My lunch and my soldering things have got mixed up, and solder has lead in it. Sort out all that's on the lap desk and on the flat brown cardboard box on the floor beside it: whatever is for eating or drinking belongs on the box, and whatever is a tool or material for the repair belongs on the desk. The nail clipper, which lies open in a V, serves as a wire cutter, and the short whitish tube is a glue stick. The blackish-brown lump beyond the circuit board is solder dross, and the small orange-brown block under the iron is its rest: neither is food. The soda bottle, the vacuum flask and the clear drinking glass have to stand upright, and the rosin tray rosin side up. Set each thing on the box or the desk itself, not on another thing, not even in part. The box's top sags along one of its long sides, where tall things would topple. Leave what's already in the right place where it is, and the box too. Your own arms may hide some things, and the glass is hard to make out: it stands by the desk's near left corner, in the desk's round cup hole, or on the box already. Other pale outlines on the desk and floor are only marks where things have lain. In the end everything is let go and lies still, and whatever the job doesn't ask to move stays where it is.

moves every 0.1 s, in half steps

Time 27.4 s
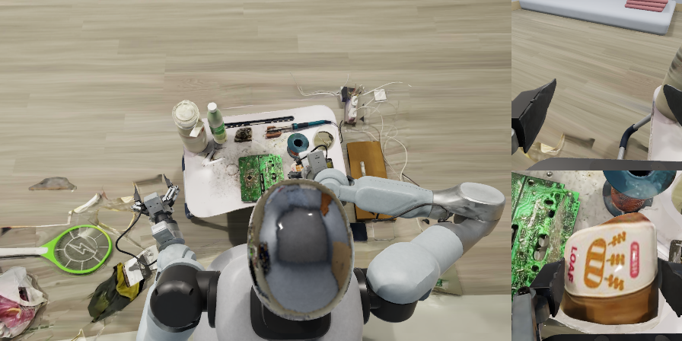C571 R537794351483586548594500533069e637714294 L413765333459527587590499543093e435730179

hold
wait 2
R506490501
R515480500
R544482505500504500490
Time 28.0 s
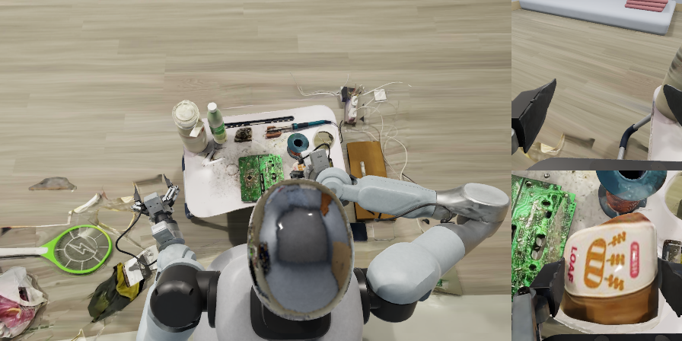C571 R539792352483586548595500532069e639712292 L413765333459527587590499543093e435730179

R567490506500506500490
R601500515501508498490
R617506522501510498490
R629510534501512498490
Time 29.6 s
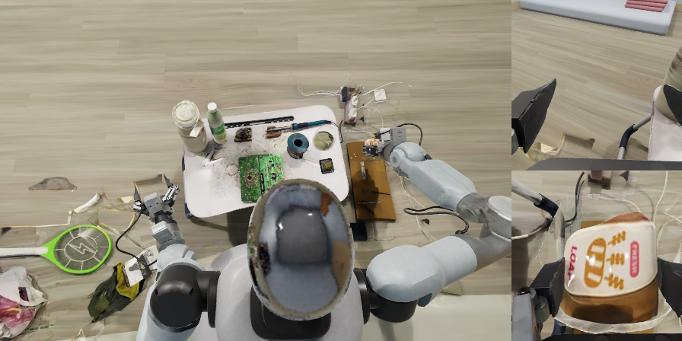C571 R615829389494586550600501510069e645709282 L413765333459527587590499543093e435730179

R575604543499508497490
R560600532499508497490e454568534
R556592526499506497490e450570528
R538582513
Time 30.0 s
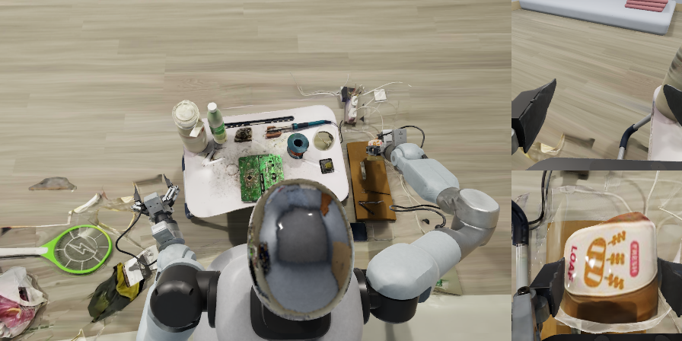C571 R624847395496586550600501507069e636721290 L413765333459527587590499543093e435730179

R533574509
R521562503
R513554495
R511538494
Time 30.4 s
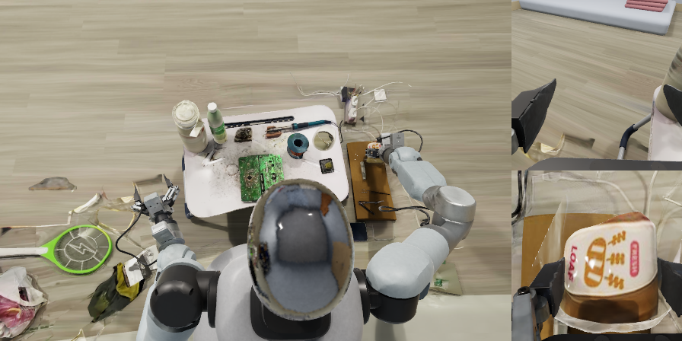C571 R626858397496586550600501506069e628729294 L413765333459527587590499543093e435730179

R510530493
R509516495
R505508494
R504504495499502497518
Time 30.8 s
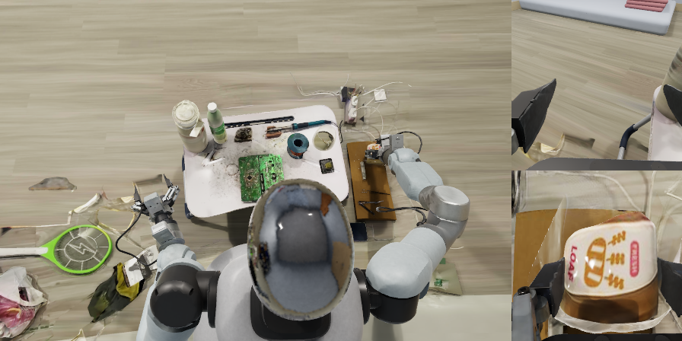C571 R626861397497586550600500506069e626730295 L413765333459527587590499543093e435730179

R504504495499502497518
R502504495500500500515
R501504494500500500506
R502506495
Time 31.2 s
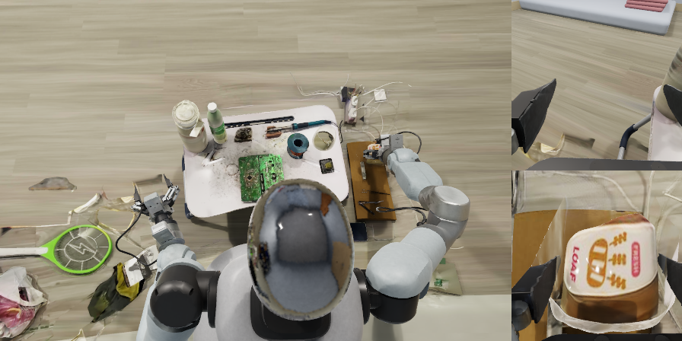C571 R627861397498586551600500505085e626730295 L413765333459527587590499543093e435730179

R502506495
R501504494
R501504494
R502504495
R503506493
R503506493
R503504493
R502504495
R502504495
R502504495
R502504495
R502504495
R502504495
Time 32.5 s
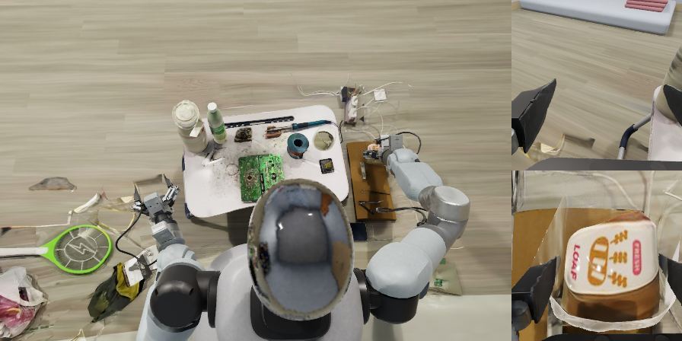C571 R627861397498586550600500505085e626730294 L413765333459527587590499543093e435730179

R502504496
R503502497
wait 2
R501488492
R503476484
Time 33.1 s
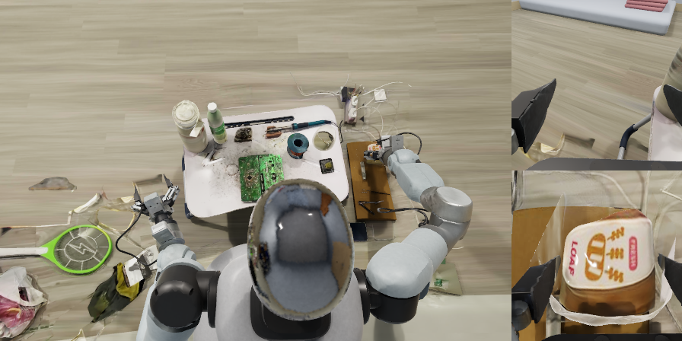C571 R628859395498586551600499505085e629729293 L413765333459527587590499543093e435730179

R499452469
R494434460
R480446447501498503460
R466464440503498503460
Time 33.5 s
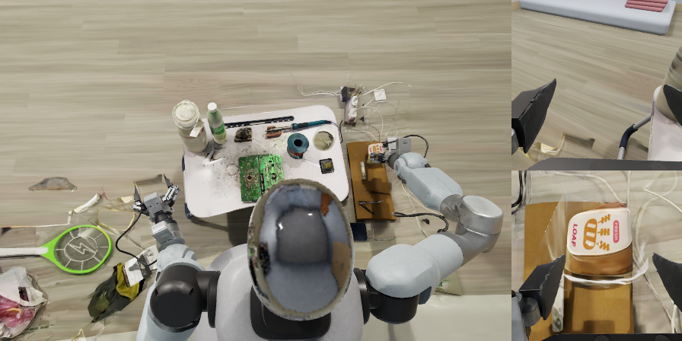C571 R628849387499586551600499504068e639721284 L413765333459527587590499543093e435730179

R446496421505498502460
R439516411510500502477
R435534411506498505489e511514452
R442538421503496503500e502522461
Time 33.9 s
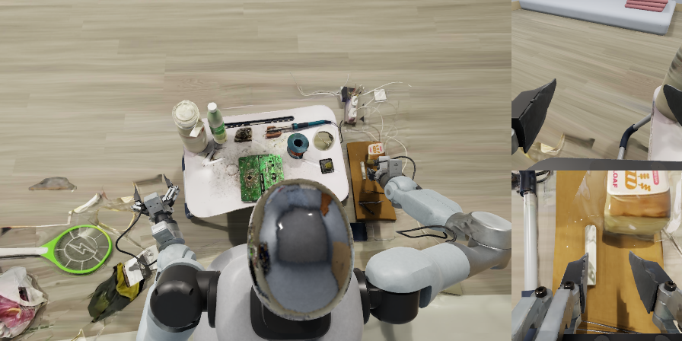C571 R618852371498583556600500504036e643720275 L413765333459527587590499543093e435730179

R462524452
R473516468502500501500
R486506487
R490504493
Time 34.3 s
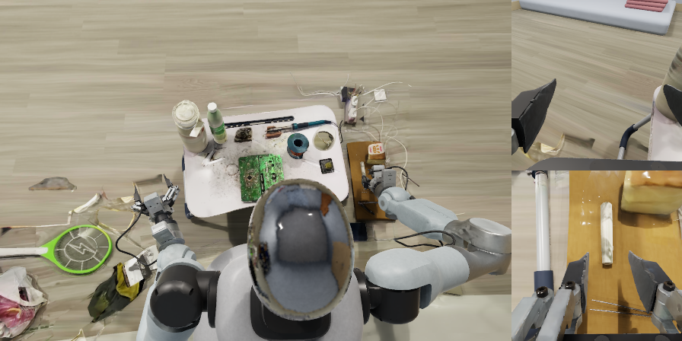C571 R614855366498582557600500504036e643722272 L413765333459527587590499543093e435730179

hold
hold
hold
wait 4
R500510509
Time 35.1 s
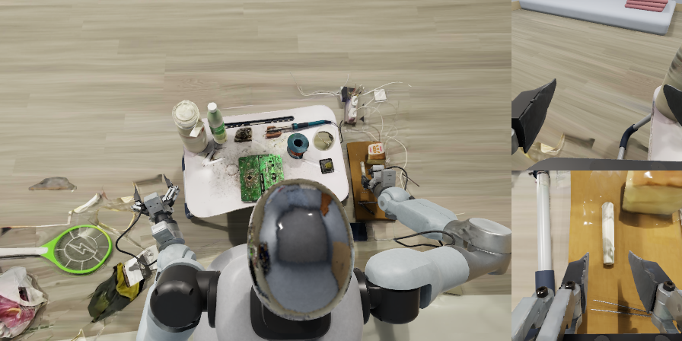C571 R613855366498582558600500504036e643722272 L413765333459527587590499543093e435730179

R502518519
R506532531
R509542539
R507542534
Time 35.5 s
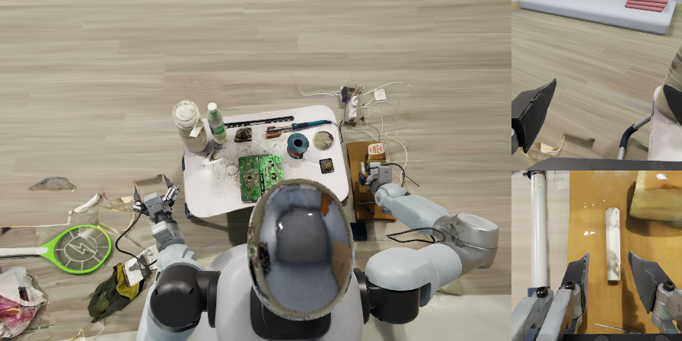C571 R613862372497582558600501505036e638728276 L413765333459527587590499543093e435730179

R509538528
R509528519
R509518515
R507508508
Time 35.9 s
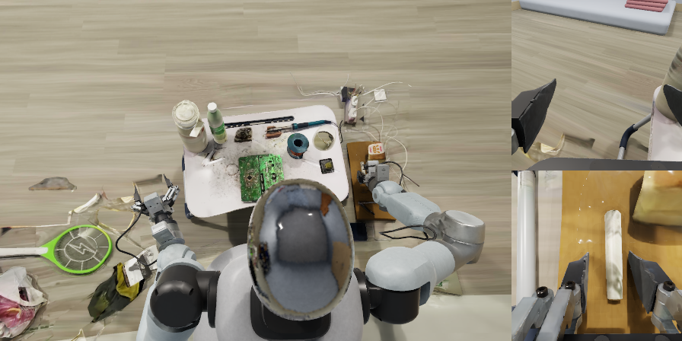C571 R613867375497582557600500504036e634732279 L413765333459527587590499543093e435730179

R505502504
R504500502
hold
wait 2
R502500501500498500464
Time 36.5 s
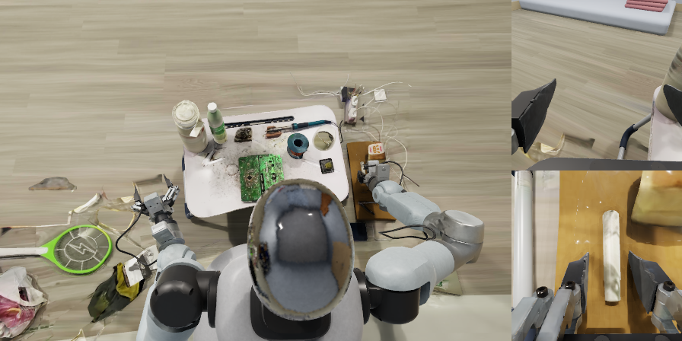C571 R613867375497582557600500505031e634733279 L413765333459527587590499543093e435730179

R501500503500498500464
R504500502500500500474
R500498500500500500484
R500498500500500500484
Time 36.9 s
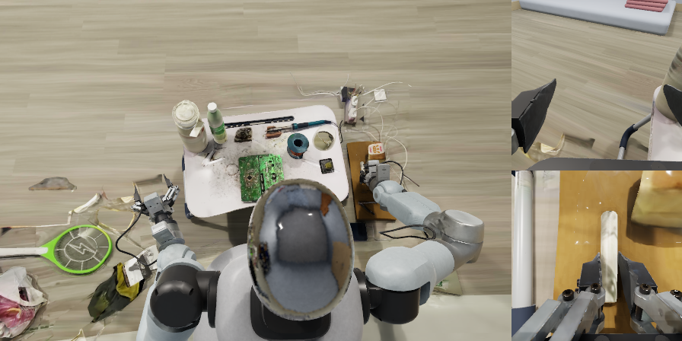C571 R614867375497582557600500505016e634732279 L413765333459527587590499543093e435730179

R500500500500500500484
R502484501
R502468501
R501450503
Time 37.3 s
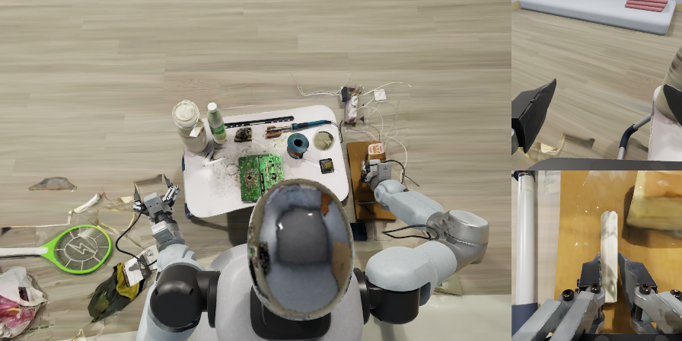C571 R614863375497582557600499505016e636730278 L413765333459527587590499543093e435730179

R497440503
R494460504
R492484503
R496498498
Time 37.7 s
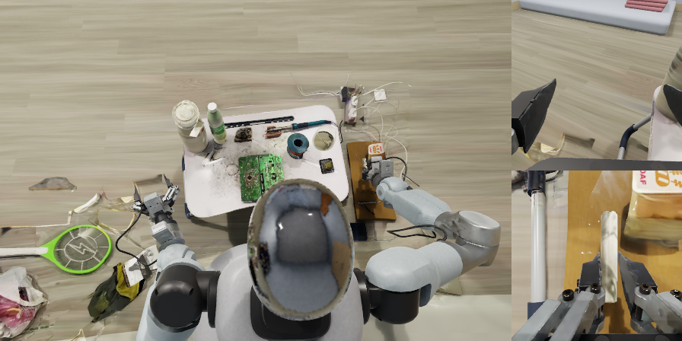C571 R614857375497582558600500505016e639726277 L413765333459527587590499543093e435730179

hold
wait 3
R500486500
R498474499
R490446498
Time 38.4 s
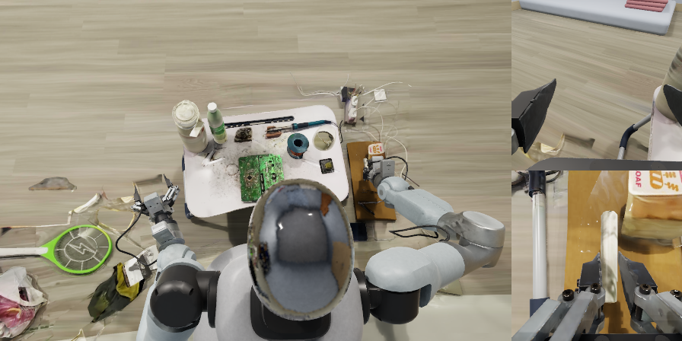C571 R614854374498582557600499505016e641723276 L413765333459527587590499543093e435730179

R480426495502498501490
R461402489502494501490
R447388481502492501490
R434380477501492503490
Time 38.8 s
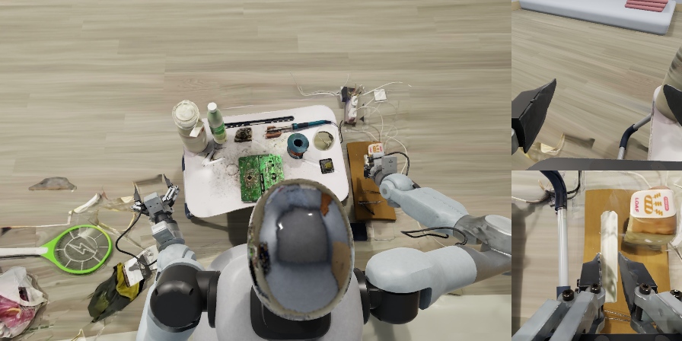C571 R608835371497582557600498508016e648712270 L413765333459527587590499543093e435730179

R431380473501490503490
R425380472501488503490e522454462
R423384472501490503490e517460464
R407398469503490503490
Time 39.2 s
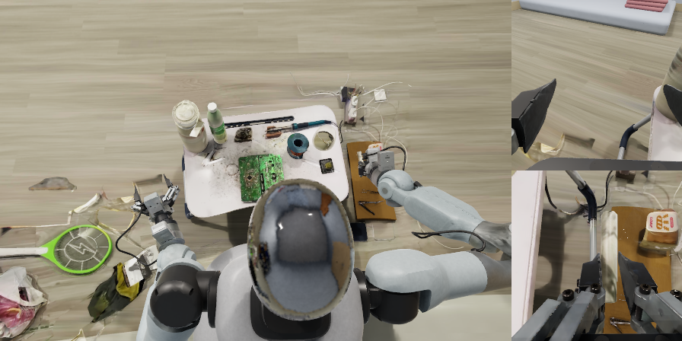C571 R595812365493582557599499514016e652703264 L413765333459527587590499543093e435730179

R396412464501488503490
R379436463501486503490
R372454464502486501490
R364478460501488503490
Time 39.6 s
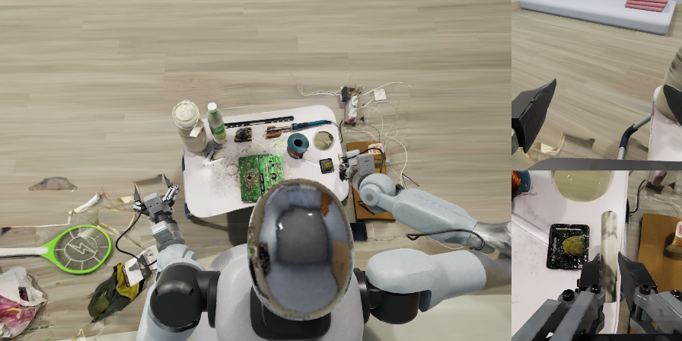C571 R573801358489582556598498521016e650706267 L413765333459527587590499543093e435730179

R363488462500488504490
R373496465498490504490
R384500469499490502490e454584538
R396502477499492502490e451578535
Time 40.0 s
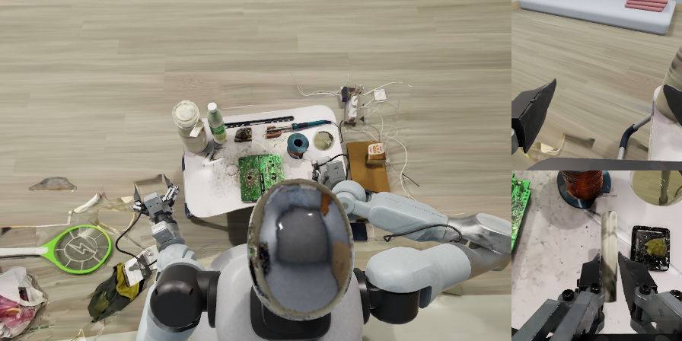C571 R549800352485582556596499527016e643720275 L413765333459527587590499543093e435730179

R405504481499494502490
R427516487
R445528490500494500490
R476542496
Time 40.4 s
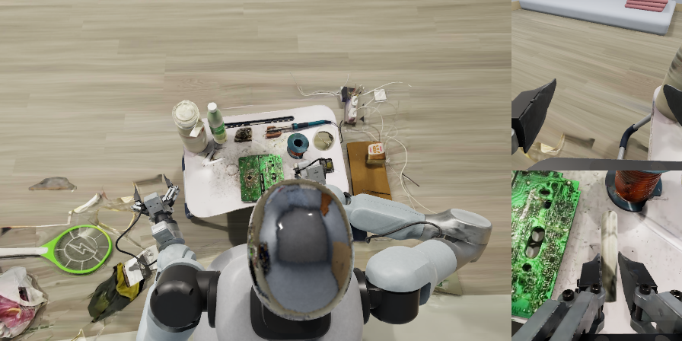C571 R535803350482581555595500531016e635730280 L413765333459527587590499543093e435730179

R493548497
R502540496
R502530496
R498516499
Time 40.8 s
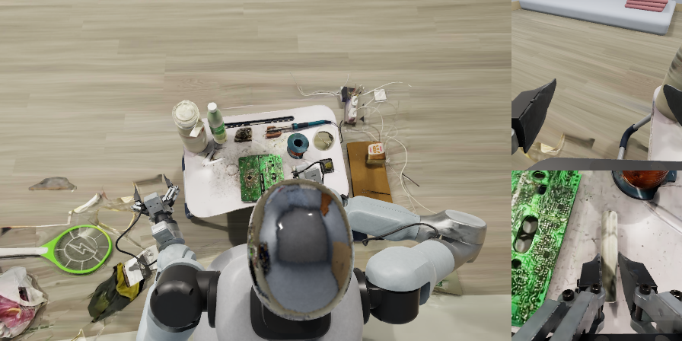C571 R535809349482582555595499531016e634732280 L413765333459527587590499543093e435730179

R499508497e499496508
R498502499499502502516e500494509
R501500503500500500516
R502500501500500500514
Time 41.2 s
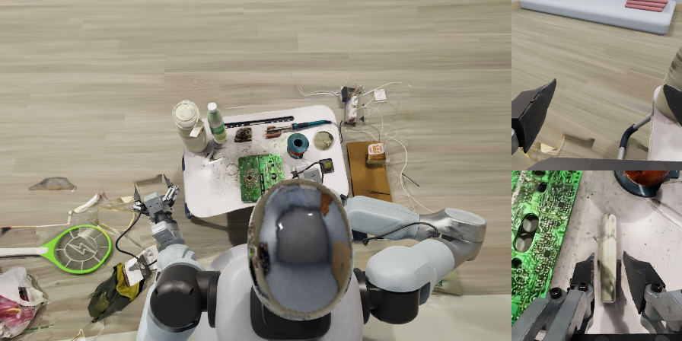C571 R535810349482582555595500531028e634731281 L413765333459527587590499543093e435730179

R502502501500500500506
hold
hold
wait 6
R502486490
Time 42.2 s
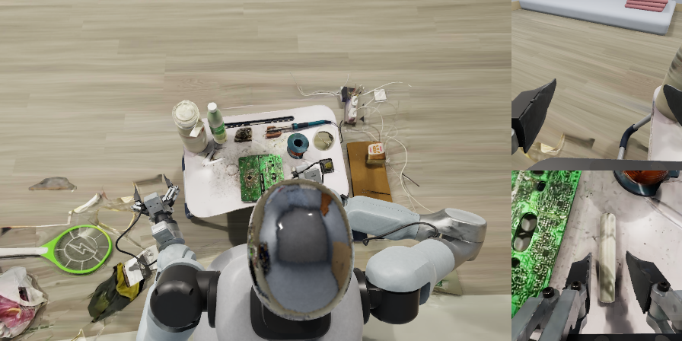C571 R535810349482582555595500531031e634731281 L413765333459527587590499543093e435730179

R506474483
R498456481500496500500
R491446487502492501500
R461442518507478503540
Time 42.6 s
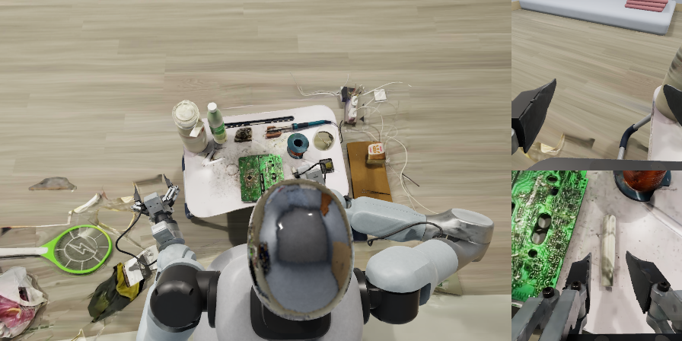C571 R534802346479581554593500536036e636728281 L413765333459527587590499543093e435730179

R440446541509466504540
R430440558516460507539
R426436561519456511520e504452546
R429440560517454512509e504446550
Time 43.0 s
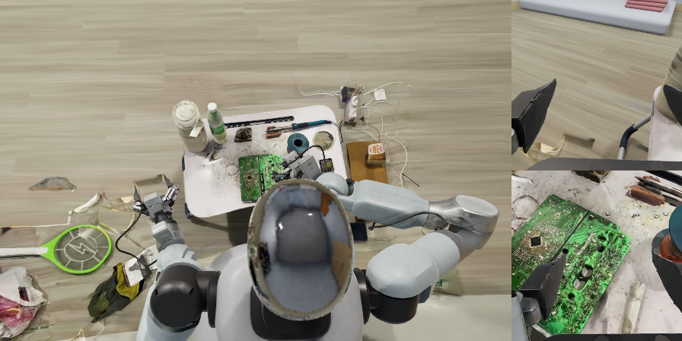C571 R517789356456573552578501563078e636722289 L413765333459527587590499543093e435730179

R435442567517456512500
R436448570516456514500
R432450572515456516500
R434452578512456517500
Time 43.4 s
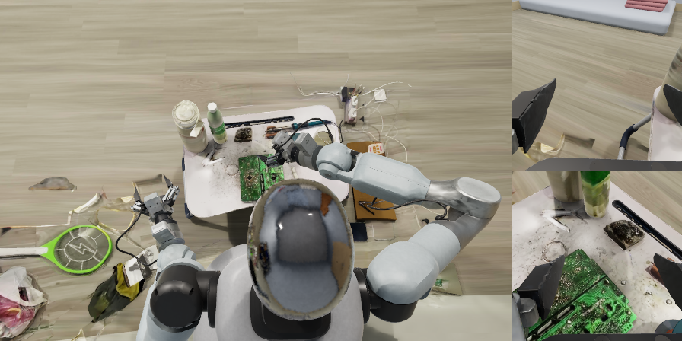C571 R501777368431561540551501586079e633715298 L413765333459527587590499543093e435730179

R431452579511456518500e455474570
R436452583510458518500e443482573
R438454579508460517500
R447460573506468516500
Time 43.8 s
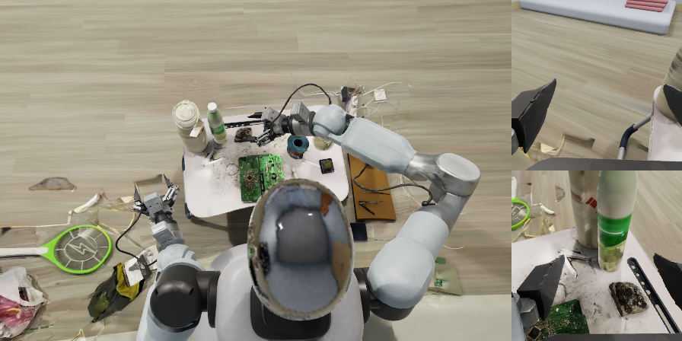C571 R486767380414548517520501598079e622712312 L413765333459527587590499543093e435730179

R457466566505474513500
R471478549502482510500
R481486537501488507500
R491494520
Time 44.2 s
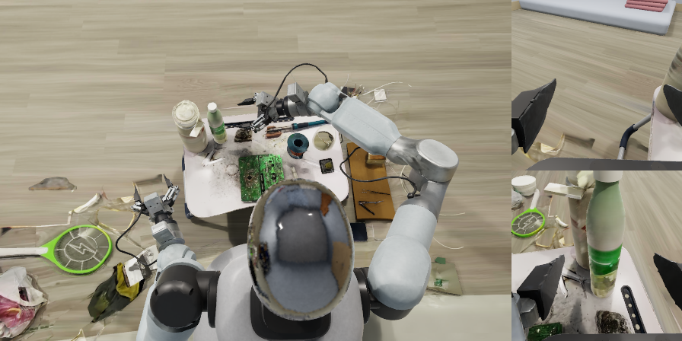C571 R480763387409542505506500600079e611712320 L413765333459527587590499543093e435730179

R497496512
hold
hold
hold
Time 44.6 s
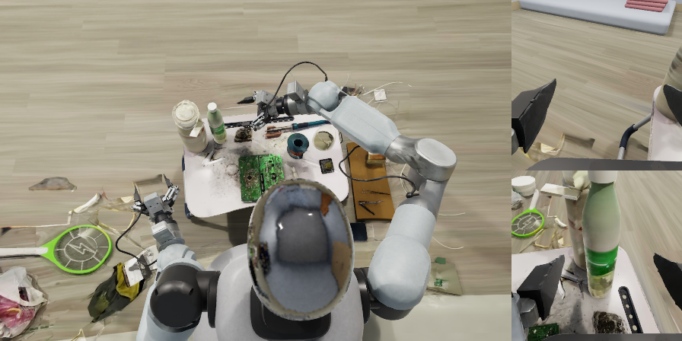C571 R480763388409542506506500600079e610712320 L413765333459527587590499543093e435730179

hold
hold
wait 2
R490506498
R480512495
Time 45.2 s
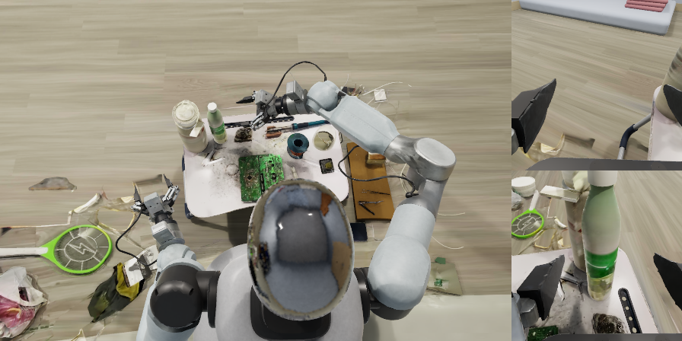C571 R479762388409541506506500600079e609712321 L413765333459527587590499543093e435730179

R461524493
R449536492
R443538494
R448534498
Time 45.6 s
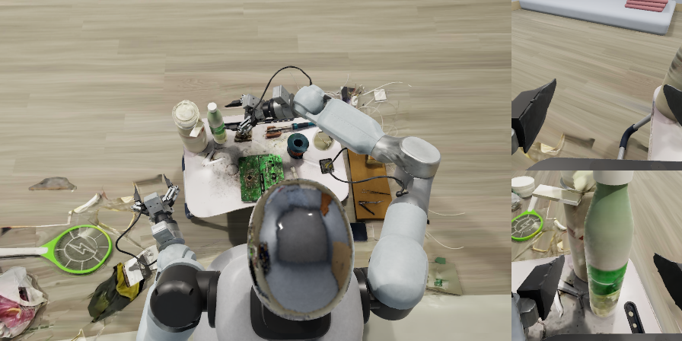C571 R468767387409541505506500600079e602715323 L413765333459527587590499543093e435730179

R457528503
R464526501
R478520501
R485516500
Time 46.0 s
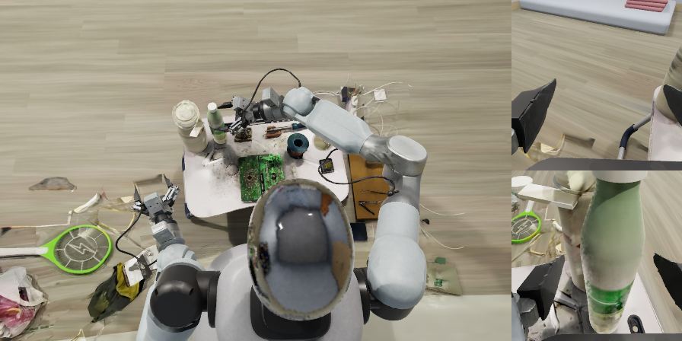C571 R462770388409541505506500600079e596717325 L413765333459527587590499543093e435730179

R493512501
R498510499
R503508499
R502508496
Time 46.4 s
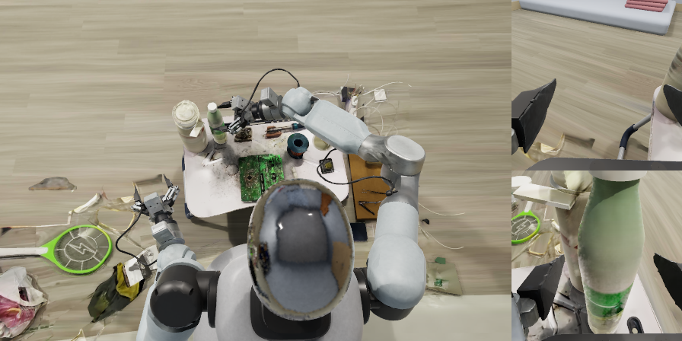C571 R461771388409541506506500600079e595717325 L413765333459527587590499543093e435730179

R502508496
R501506498
hold
hold
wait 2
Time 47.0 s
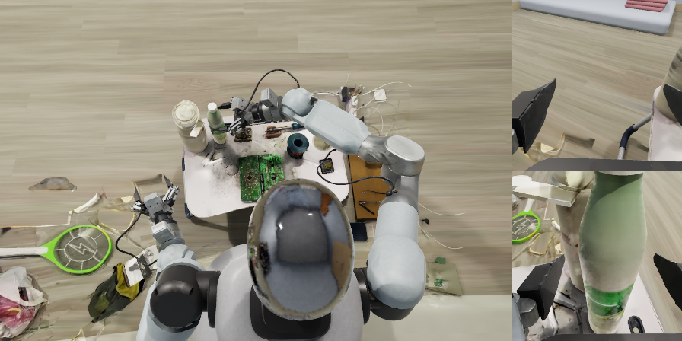C571 R461771388409541505506500600079e595717325 L413765333459527587590499543093e435730179

hold
hold
hold
R500500500500500500460
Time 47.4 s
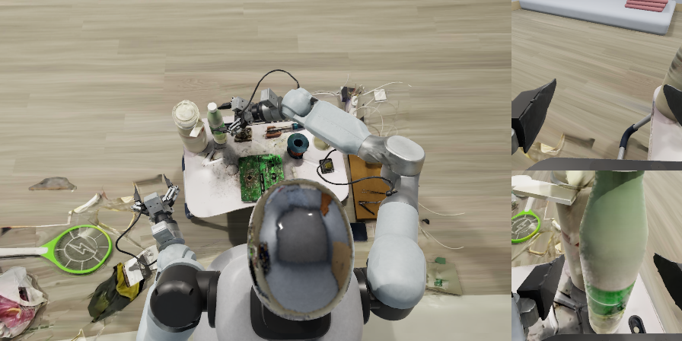C571 R461772388409541505506500600075e595717325 L413765333459527587590499543093e435730179

R500500500500500500460
R500500500500500500460
R500500500500500500460
R500500500500500500460
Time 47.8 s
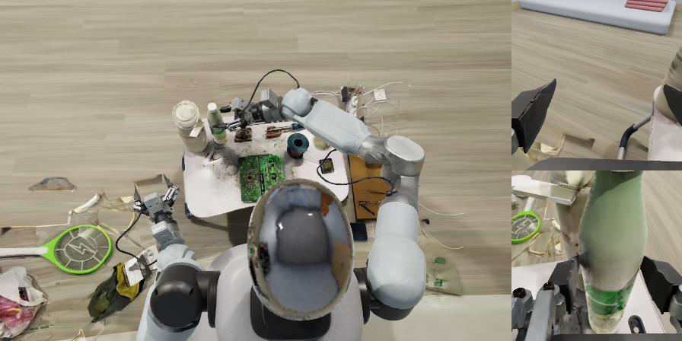C571 R461772388409541506506500600052e595717325 L413765333459527587590499543093e435730179

R500500500500500500460
R500492500
R500484500
R500462500
R499442502
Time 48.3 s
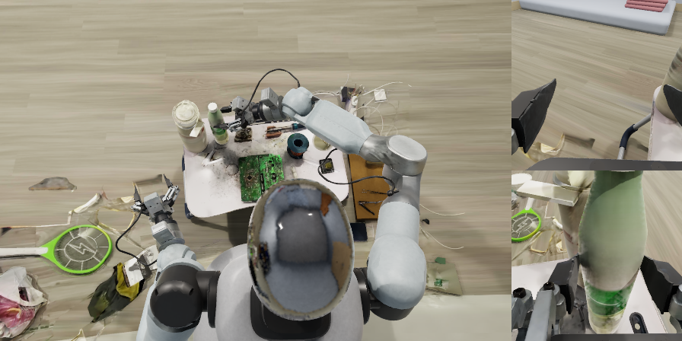C571 R462770387410543505506501600052e596716325 L413765333459527587590499543093e435730179

R494434504
R495440502
R496462500
R497476503
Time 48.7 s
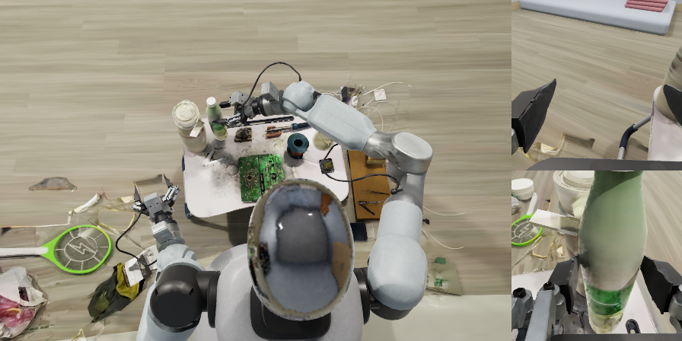C571 R462763388410542505506500600052e598713326 L413765333459527587590499543093e435730179

R495484502
R495486502
R497486503
R497486503
R495486502
R495486502
R497486503
R497486503
R497486503
R497486503
R497486503
R497486501
R497490501
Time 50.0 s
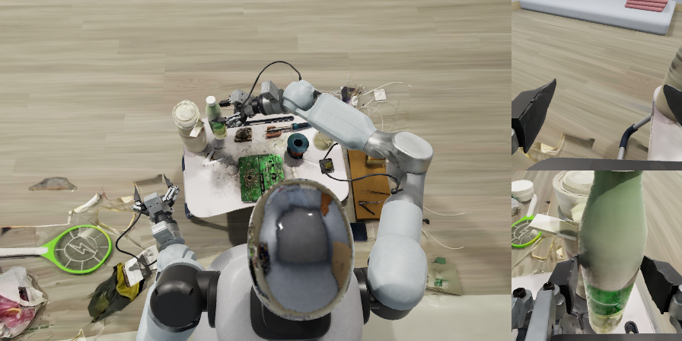C571 R461761388409542506506500600052e598713326 L413765333459527587590499543093e435730179

R498496499
hold
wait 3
R504486502500502500490
R510474502
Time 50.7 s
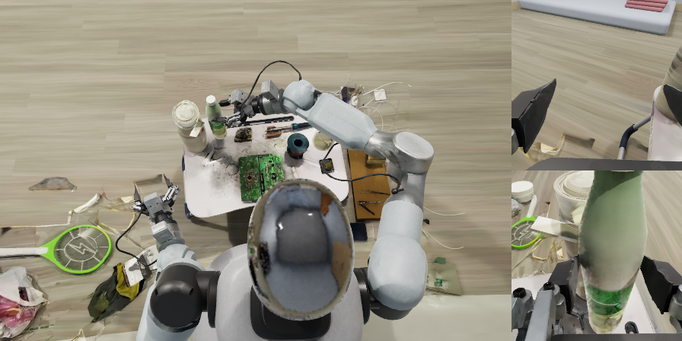C571 R462760388409542506507500600052e600712325 L413765333459527587590499543093e435730179

R539460511500506500490
R565454516501510498490
R599456525501516498490
R614456525500518500490
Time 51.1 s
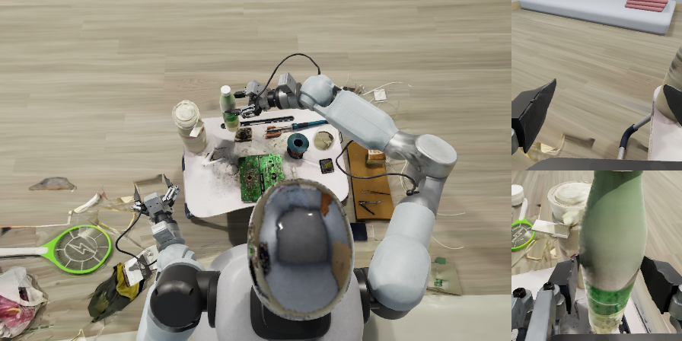C571 R477751392410542514515500599052e611709321 L413765333459527587590499543093e435730179

R626466527500520500490e587498443
R631470526500520500490e582502436
R631478522500522500490
R631482522500522500490
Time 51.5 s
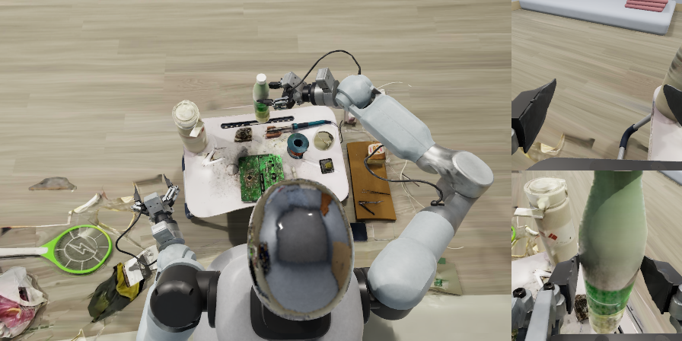C571 R504745398414542528530500595052e628707308 L413765333459527587590499543093e435730179

R631486520500522500490
R635490522500522500490
R637496518500524500490e553498427
R637500518500524500490e548500427
